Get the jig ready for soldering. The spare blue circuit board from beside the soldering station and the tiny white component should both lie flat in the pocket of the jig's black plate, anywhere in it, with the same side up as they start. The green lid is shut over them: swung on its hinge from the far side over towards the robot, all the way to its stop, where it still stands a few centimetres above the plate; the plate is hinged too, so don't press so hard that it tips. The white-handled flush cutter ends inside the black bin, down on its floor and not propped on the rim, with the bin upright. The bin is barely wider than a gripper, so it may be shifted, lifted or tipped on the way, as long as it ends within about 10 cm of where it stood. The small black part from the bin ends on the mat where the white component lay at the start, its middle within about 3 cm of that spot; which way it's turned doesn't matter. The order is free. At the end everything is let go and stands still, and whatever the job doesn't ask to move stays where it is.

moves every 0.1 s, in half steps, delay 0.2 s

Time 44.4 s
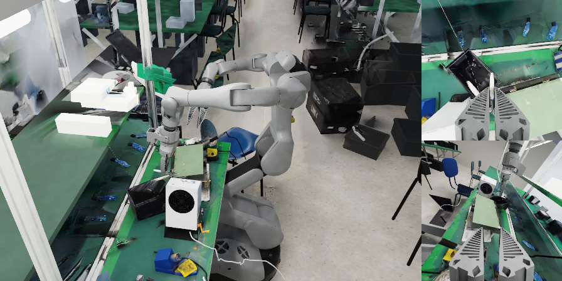C535 R477764665474555421406467508046e576731771 L448774579485599501523502597011e528654559

L461492440494486511490
L476498460498490506490
L471512460498492506490
L459522456496490505490
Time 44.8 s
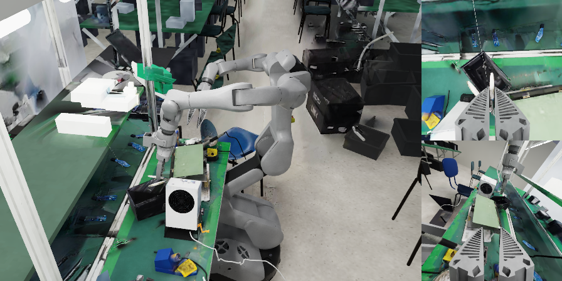C535 R477764665474555421406467508046e576731771 L443774569480598497515506599011e529654558

L454526455496490505490
L457532480495496503490
L459538503495500503490
L466544516495504503490
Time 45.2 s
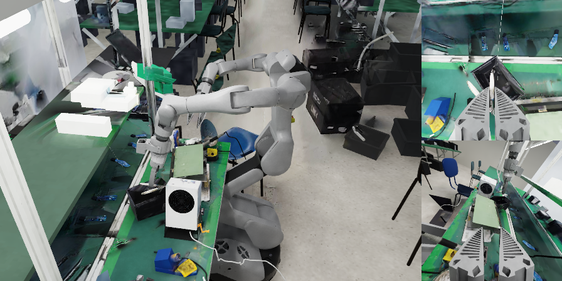C535 R477764665474555421406467508046e576731771 L435777560477597492509510599011e525658560

L472548516493504502490
L483554514495504503490
L491556514496504505490
L502558510499504502490
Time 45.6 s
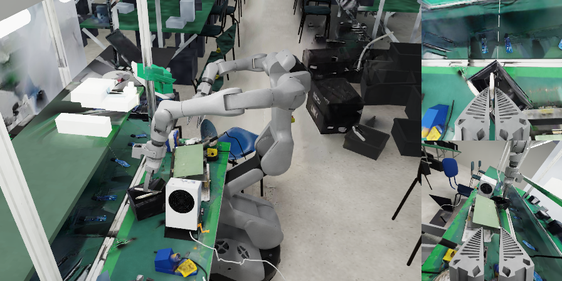C535 R477764665474555421406467508046e576731771 L428786562475596488510515598011e520664566

L506558508500504497490
L511560509504504495490
L511558509504504495490e489540504
L512558507505502494490
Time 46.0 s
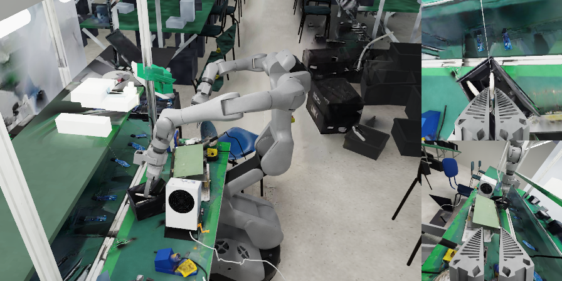C535 R477764665474555421406467508046e576731771 L428797564474596488512515598011e518669567

L519562508508502491490
L519558508505502491490
L518550507502502491490
L513536506501502493490
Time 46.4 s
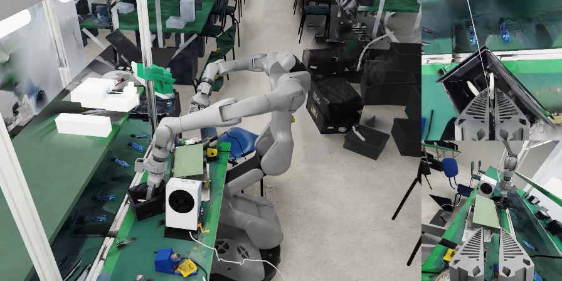C535 R477764665474555421406467508046e576731771 L430809565478597493515510598011e516677570

L513530503
L513528503e497520503
L509520502
L506516502500500497490
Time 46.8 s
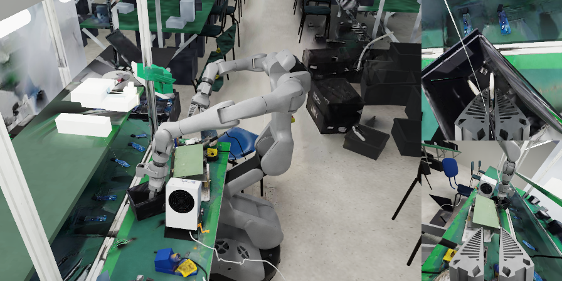C535 R477764665474555421406467508046e576731771 L432814566481598493516510598011e514682573

L506514502
L506510502497502497514
L506506499498502499514
L504504498498500499512e501506493
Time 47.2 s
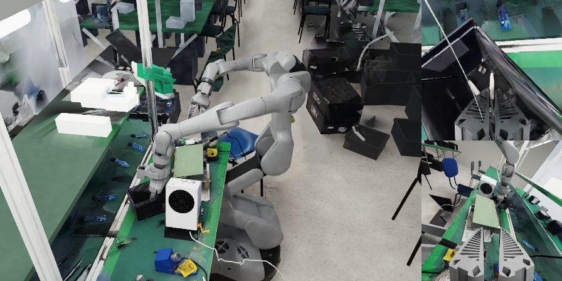C535 R477764665474555421406467508046e576731771 L432817567481598493516510598012e514684574

L503502497
L509506495
L507504495
hold
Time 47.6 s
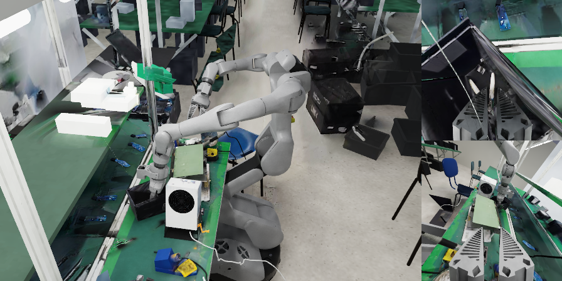C535 R477764665474555421406467508046e576731771 L433817567482598492516511598022e514684574

L502488501
L502476501
L499480502
L499490502
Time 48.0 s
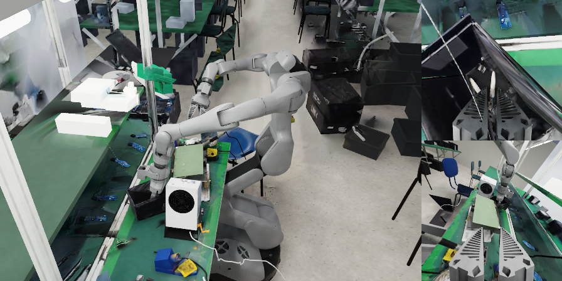C535 R477764665474555421406467508046e576731771 L433817566482598492516511598022e514684573

L500496503
L497496503
L497496503
L499496504
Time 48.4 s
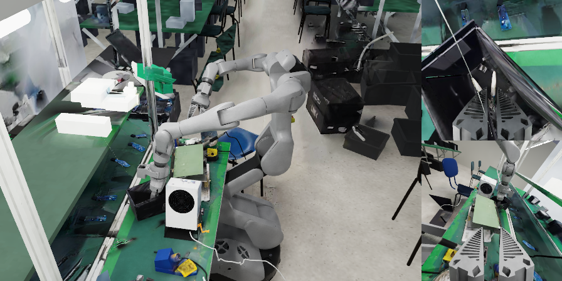C535 R477764665474555421406467508046e576731771 L433815566482598492516511598022e514682573

hold
hold
hold
hold
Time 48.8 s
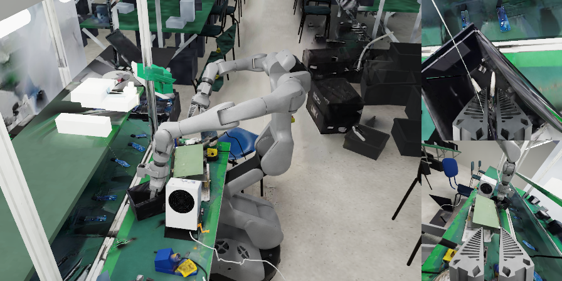C535 R477764665474555421406467508046e576731771 L433814567482598493516510598022e514682573

L474492484502492507500
L452486473504484511500
L452486473505484512500
L462494490508478512500e503512487
L465498492510470513500
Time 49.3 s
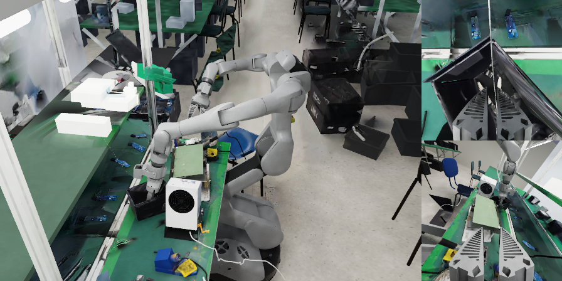C535 R477764665474555421406467508046e576731771 L427812562477597492508510599022e514684572

L476508483508466512505
L477508487510464513505
L481508492511464512500
L482506490511466509500
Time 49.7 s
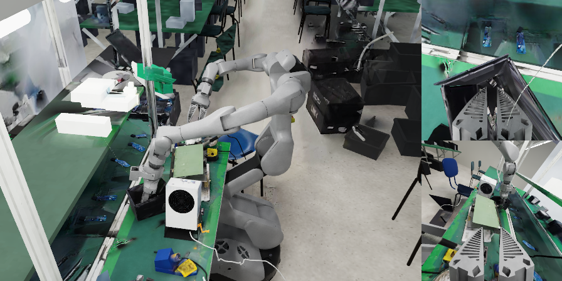C535 R477764665474555421406467508046e576731771 L421812561471595493488504599025e516686569

L489504494506480505500
L493504496507478504500
L490502500512470505500
L490508497509474505500
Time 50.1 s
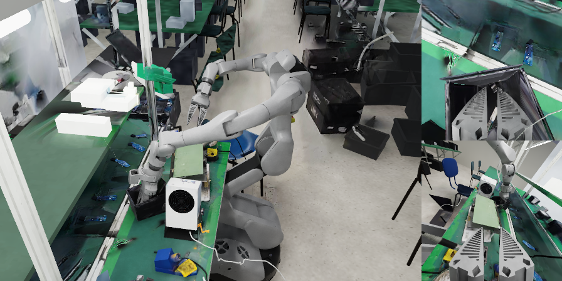C535 R477764665474555421406467508046e576731771 L419813560467594493468497595026e517688564

L493512496505482504500e505518491
L493510499505486504500
L498514496504488501500
L498508499503492500500
